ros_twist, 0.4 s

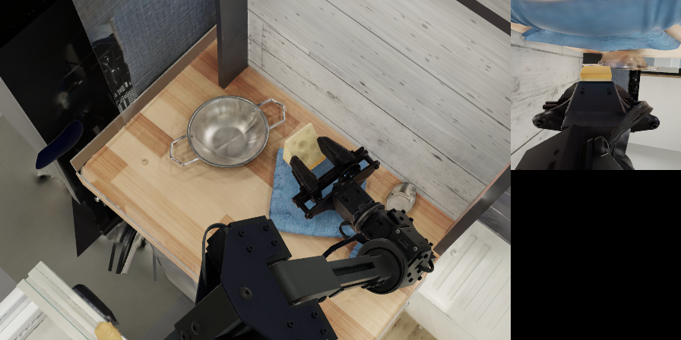R 360 27 62, 21 95 -21, -98 20 -5, 33. Camera 96 -122 764, 28 25 -93, 66 -75 0

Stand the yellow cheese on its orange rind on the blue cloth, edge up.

twist: {linear: {x: -0.001, y: 0.000, z: -0.017}, angular: {x: 0.01, y: 0.02, z: 0.00}}
gripper: {position: 0.056}
